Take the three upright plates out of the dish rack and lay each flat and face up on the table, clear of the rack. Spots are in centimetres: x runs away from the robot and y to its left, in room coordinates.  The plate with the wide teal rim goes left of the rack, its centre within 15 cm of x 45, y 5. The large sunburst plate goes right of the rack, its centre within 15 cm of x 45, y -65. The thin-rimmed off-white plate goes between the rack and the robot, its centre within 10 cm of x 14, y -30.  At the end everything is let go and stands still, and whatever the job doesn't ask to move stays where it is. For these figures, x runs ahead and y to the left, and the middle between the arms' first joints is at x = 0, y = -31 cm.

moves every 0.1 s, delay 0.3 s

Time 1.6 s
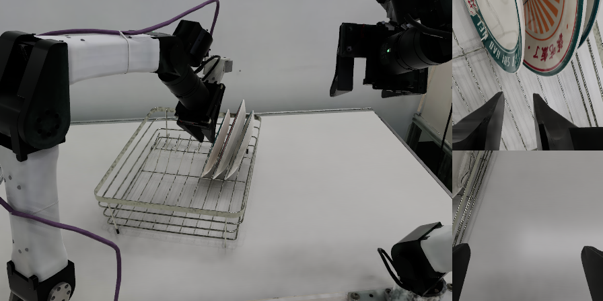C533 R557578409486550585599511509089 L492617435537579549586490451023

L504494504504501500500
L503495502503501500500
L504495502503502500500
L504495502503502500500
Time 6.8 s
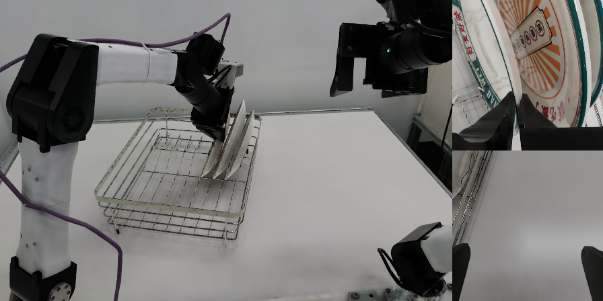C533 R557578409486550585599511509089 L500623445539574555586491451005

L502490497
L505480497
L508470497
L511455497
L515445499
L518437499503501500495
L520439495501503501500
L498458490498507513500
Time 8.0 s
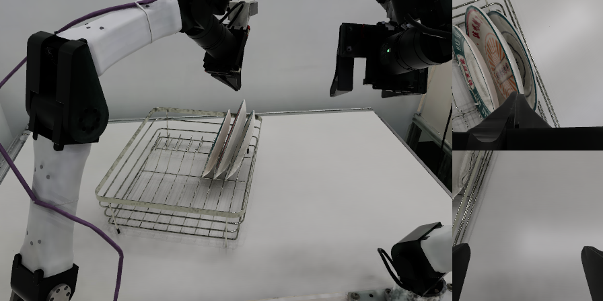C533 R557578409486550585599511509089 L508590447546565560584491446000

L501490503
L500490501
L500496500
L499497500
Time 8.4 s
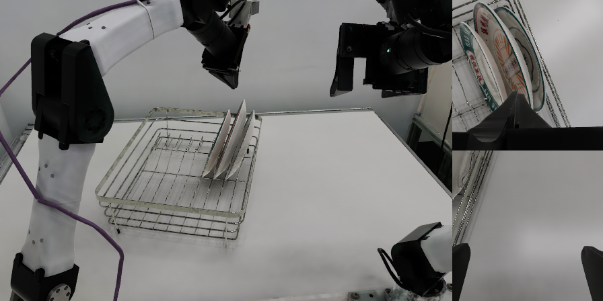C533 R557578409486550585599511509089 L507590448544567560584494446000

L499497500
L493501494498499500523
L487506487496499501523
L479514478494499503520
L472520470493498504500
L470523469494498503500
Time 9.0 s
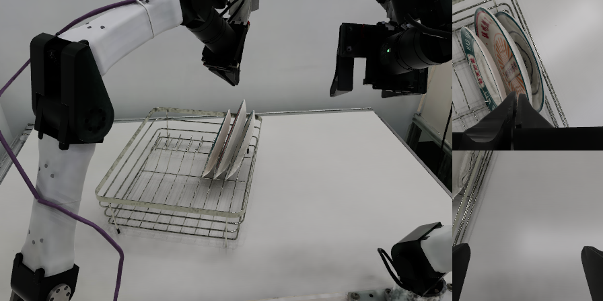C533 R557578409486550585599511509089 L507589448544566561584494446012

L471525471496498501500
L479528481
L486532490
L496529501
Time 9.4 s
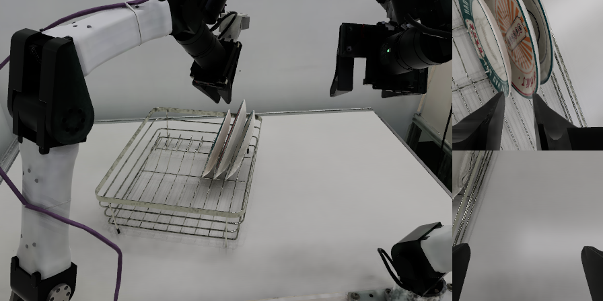C533 R557578409486550585599511509089 L500597439539573556585494448022

L502527506502500497500
L505518509502500497500
L505514509502500497500
L504510506
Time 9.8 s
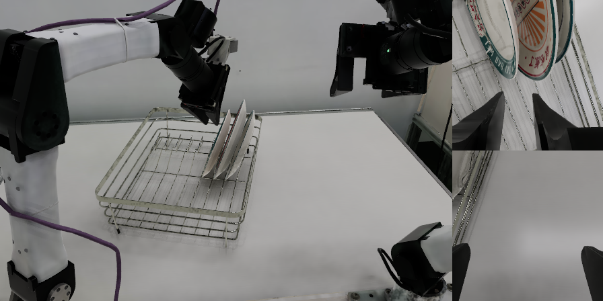C533 R557578409486550585599511509089 L495607436538575554586493449022

L501513502
L499514499
L498515497497500502500
L498515497497500502500
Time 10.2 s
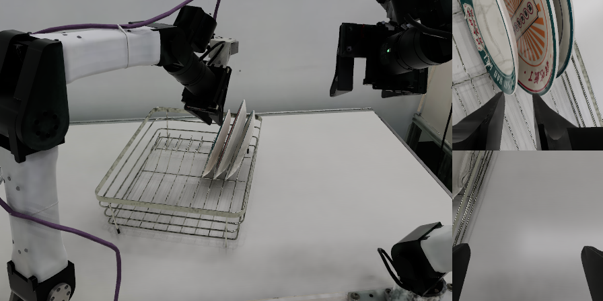C533 R557578409486550585599511509089 L497608438540571558586493449022

L498515497496500502500
L498514497497500502500
L499510498
L499507499
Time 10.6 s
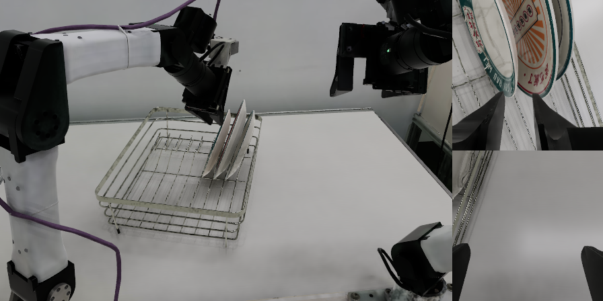C533 R557578409486550585599511509089 L497609439541571558586492449022

L499503500
hold
hold
hold
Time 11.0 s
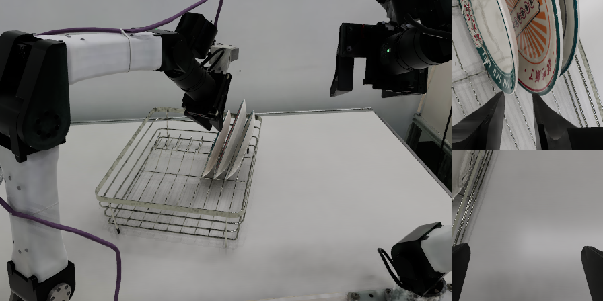C533 R557578409486550585599511509089 L496612438540573556586493449022

L501505503
L502511506499500500500
L505518511
L507524514
L508524514499500500500
L509519514
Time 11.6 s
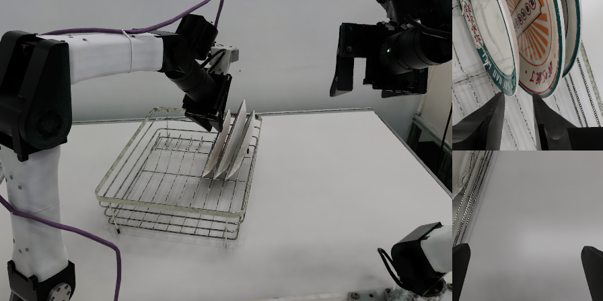C533 R557578409486550585599511509089 L497613439539573556586492449022

L508512512
L508507511
L506501508
L505496506
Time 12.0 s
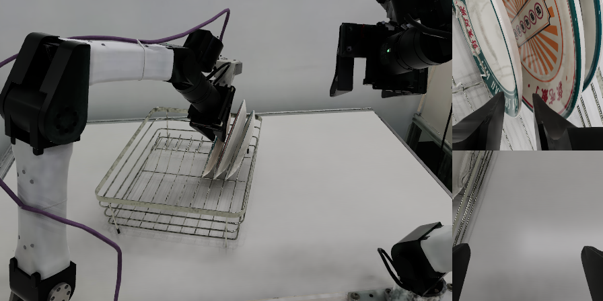C533 R557578409486550585599511509089 L498622442538575554586492450022

L503494504
L503494503
L503494503
L502494503
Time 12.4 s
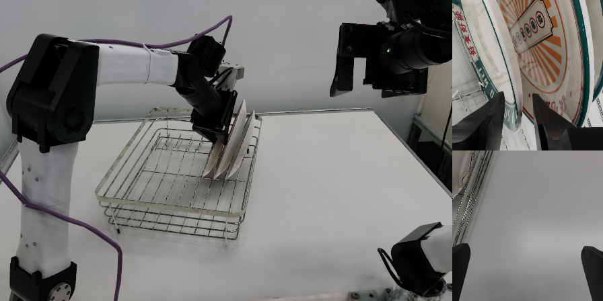C533 R557578409486550585599511509089 L499624444538575554586492450022

L502495502
L502495502
L502495502
L502495502
L501495501
L501496501
L501497501
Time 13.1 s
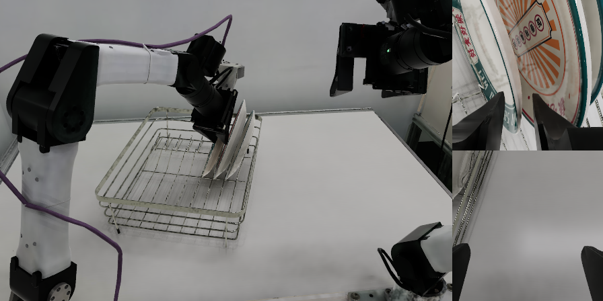C533 R557578409486550585599511509089 L500624444539575554586492450022

L501498500
L501498500
hold
hold
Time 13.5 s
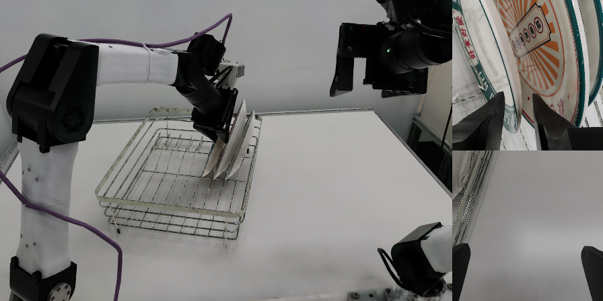C533 R557578409486550585599511509089 L500623445539574555586492450022

L498499500499500498477
L497499500499500496477
L497499500499500497486
L498499499
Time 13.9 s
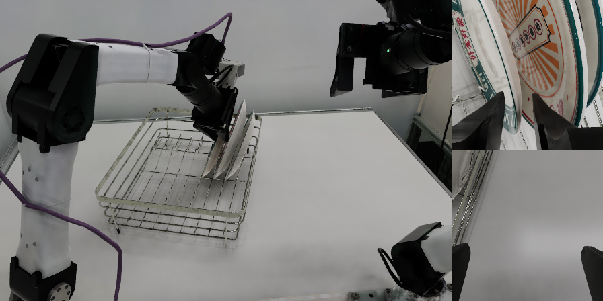C533 R557578409486550585599511509089 L500623445539574555586492450018

L498499500
L498499500
L499494500
L501489499
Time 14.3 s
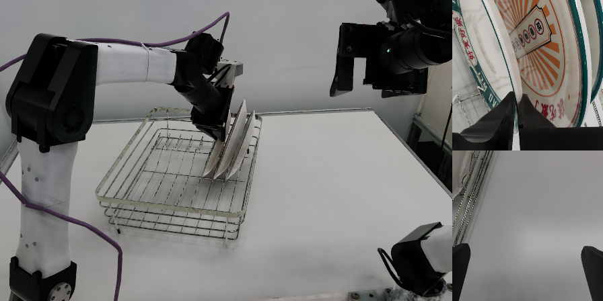C533 R557578409486550585599511509089 L500623445541574554586490450005

L504479499
L507469498
L511456499
L513449501
L516442499
L516439496502500503496
L495445497504504511496
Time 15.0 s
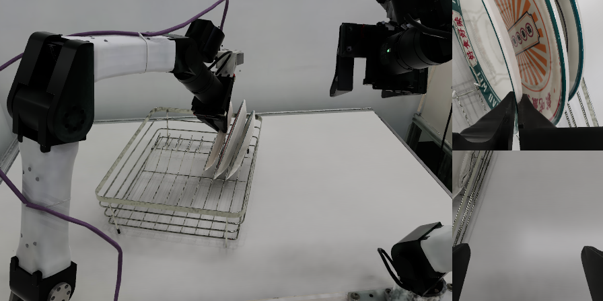C533 R557578409486550585599511509089 L501615445542574553586487450005

L473453498506508520496
L441473500509512528496
L421488503511514533496
L404504504513515535496
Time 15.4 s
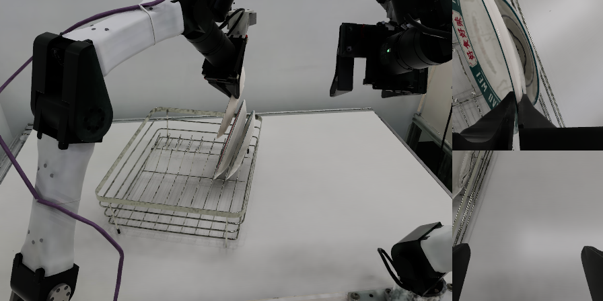C533 R557578409486550585599511509089 L507594446544571555584489447005

L397502502516517535496
L401495501520519531496
L411487508525521526496
L419492516527521523496
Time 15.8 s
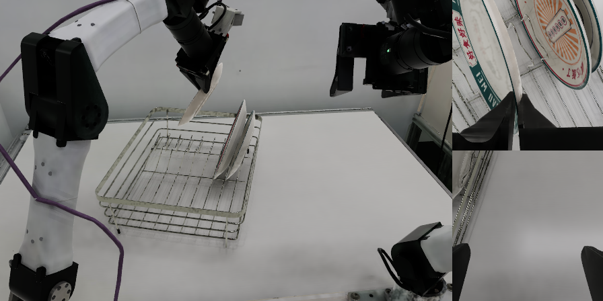C533 R557578409486550585599511509089 L487596447531579553577512437005

L423501520525521522496
L425510522523520521496
L428513522522520520496
L429511520522520519496
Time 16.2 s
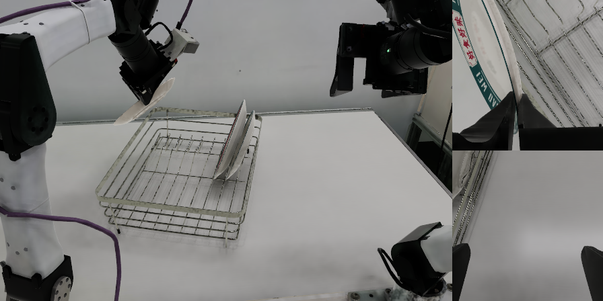C533 R557578409486550585599511509089 L453603445518579558560538430005

L429507518523519519496
L431505515525519520496
L432506513525519521496
L436511509525519523496
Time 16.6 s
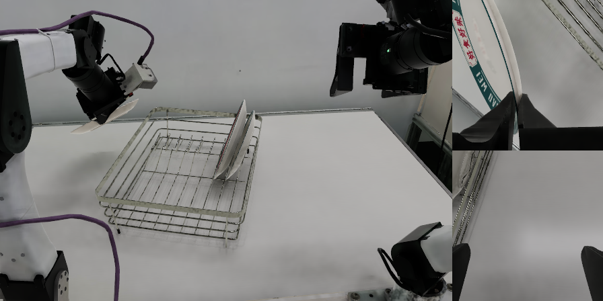C533 R557578409486550585599511509089 L430615446513578561547549426005

L439514508525519524496
L450520509524518525496
L460524513523517524496
L474529519520515522496
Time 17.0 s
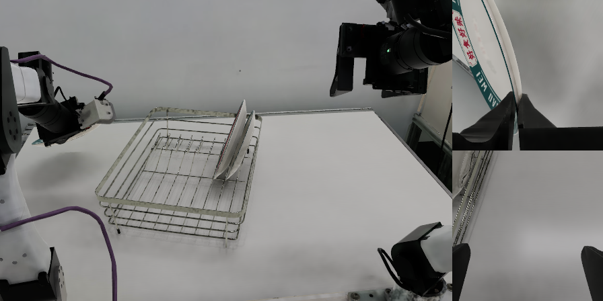C533 R557578409486550585599511509089 L403630443508573568530563429005

L485533521518514520496
L492529518516511517496
L494521516516509515496
L495510517515507512496
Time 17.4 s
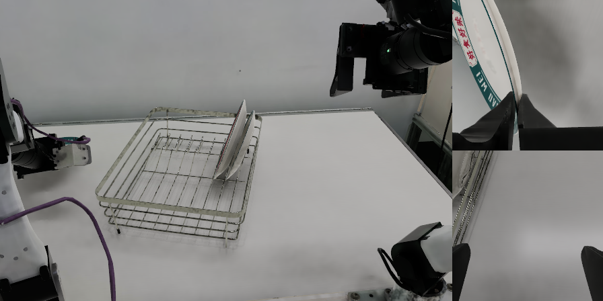C533 R557578409486550585599511509089 L392645441504568573515572432005

L497512512512505508496
L500513507508504505496
L502514502505503503496
L503511499502503502496
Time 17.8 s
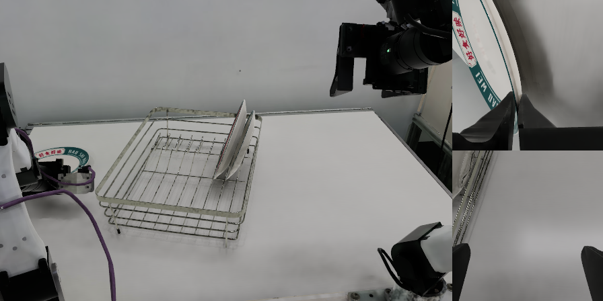C533 R557578409486550585599511509089 L390656444502561579502579439005

L504509496
L505508494
L505508494
L505508494
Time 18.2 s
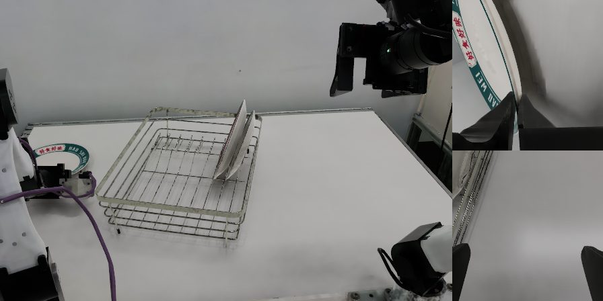C533 R557578409486550585599511509089 L389658447502557582500582443005

L505508494
L505508494
L504507495
L504507496
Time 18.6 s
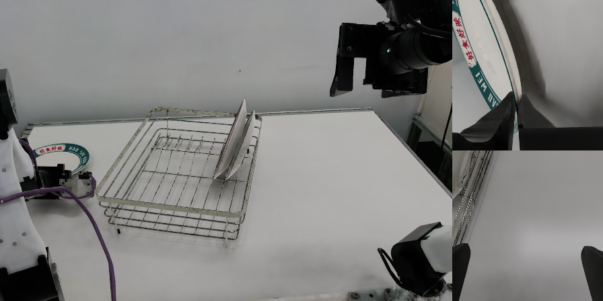C533 R557578409486550585599511509089 L389658446501556583499583444005

L503507496
L503507497
L503507497
L503506497
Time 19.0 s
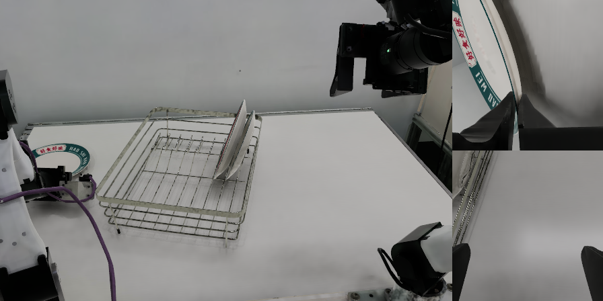C533 R557578409486550585599511509089 L389658446502556583498583444005

L503506496
L502506496
L502506496
L501506496
L502506496
L501506496
L502506497
L501505497
L501505497
L500504497
L500504497
L501504497
R489502502499500500460 L501503496499499499529
R478505504499501499460 L501502494499499499529
R463508505498503498460 L500498491500499500525
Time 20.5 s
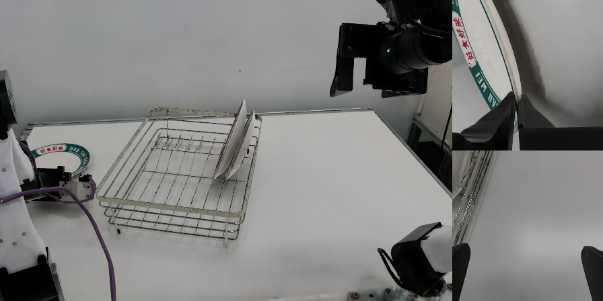C533 R557578409486550585599511509089 L389658446502555583498583445005

R454510507499506498480 L498502485498498498500
R448509508501511497485 L499500480497497498500
R445506508503515497494 L498497477498497497500
R439505510506518495500 L497489478498497497500
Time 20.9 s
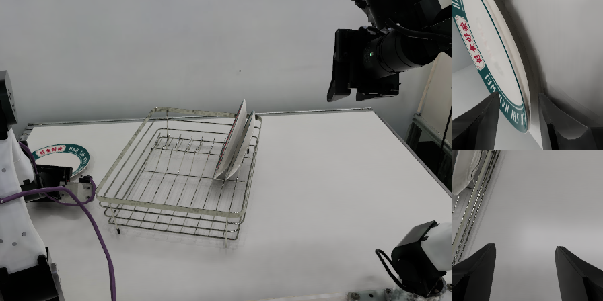C533 R546582409484554582599508514037 L391657445503555584494584446031

R436506513509521494500 L497480481499497498500
R442512524509524491500 L496469485500497498500
R452513533510526489500 L496459490502498499500
R470515543509526489500 L494449497505498501500
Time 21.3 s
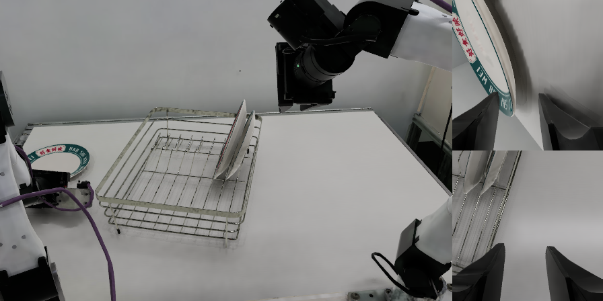C533 R522589411495557582600500507032 L391657438504558581496581442032

R482519544508524488500 L492441503508499503500
R498520542506521488500 L492442508510499504500
R506518540505519488500 L490443512511499504500
R511515533505515489500 L488449517512499505500
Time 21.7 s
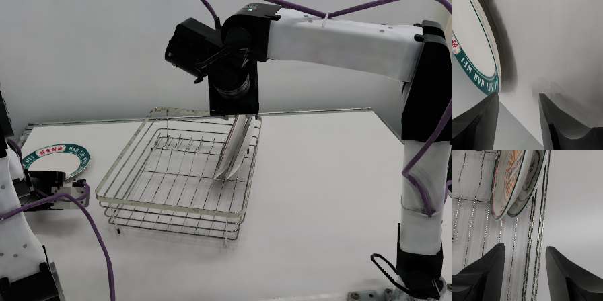C533 R503596420514553583599492489032 L392654431505564576501576436032

R512512527504512489500 L487454520513499506500
R514508520504508490500 L486457521514500506500
R514503517504506492500 L486457522514500507500
R515497511504504493500 L485456524515500507500
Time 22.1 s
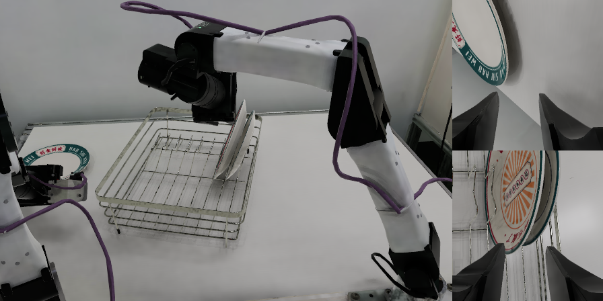C533 R499606432531551580595485472032 L393649427506567574502574433032

R513493508504503494500 L485455525516499508500
R511493506504503494500 L486457524515499507500
R511493505504502494500 L490466518513499506500
R511493504504502494500 L493478512509500504500
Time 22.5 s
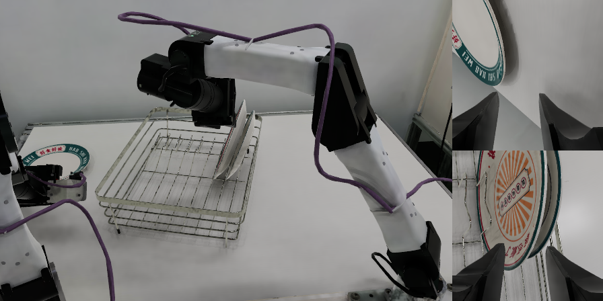C533 R500609436537550579593482468032 L393647429506566575502575434032

R512493504503502494500 L496489507506499502500
R511494503503502495500 L497496504503499501500
R508496502502501496500 L498499502
R504497502 L499502500
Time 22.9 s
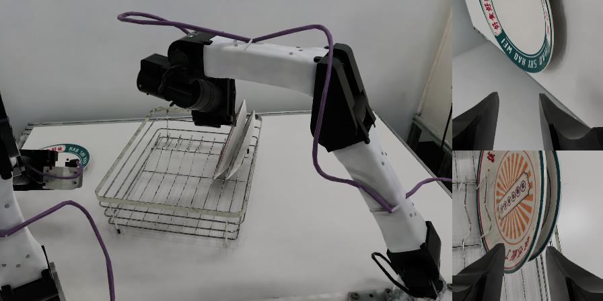C533 R500609437538548579593481467032 L390640432503559581498581441032

L500504498
L501505498
L501505498
L501505498
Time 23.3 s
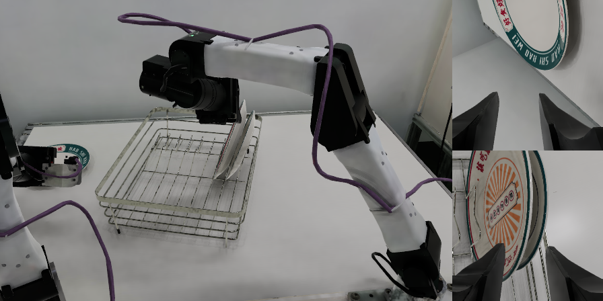C533 R503608438541545580591478466032 L390638434502556583497583444032

L501505498
L501505498
L501505498
L500505498
L500505497
L500505497
L500505498
L500504498
L501504498
L501503498
L501502498
L501502499
